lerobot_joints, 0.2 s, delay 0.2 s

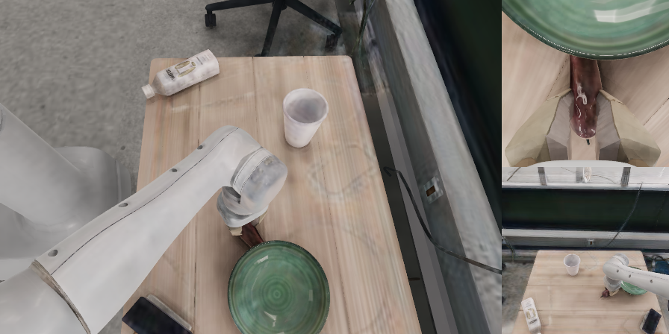R joints -25 53 59 86 -49 70 -71, 514 -175 18, 0 0 -100, -89 -45 0, 40. Camera 501 -382 712, 5 45 -89, 100 -9 1
{"j1.pos": -24.5, "j2.pos": 53.2, "j3.pos": 59.3, "j4.pos": 85.9, "j5.pos": -49.4, "j6.pos": 69.7, "j7.pos": -71.4, "grip.pos": 25}

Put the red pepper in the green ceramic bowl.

{"j1.pos": -24.5, "j2.pos": 52.0, "j3.pos": 60.3, "j4.pos": 86.9, "j5.pos": -48.8, "j6.pos": 70.1, "j7.pos": -70.3, "grip.pos": 0}
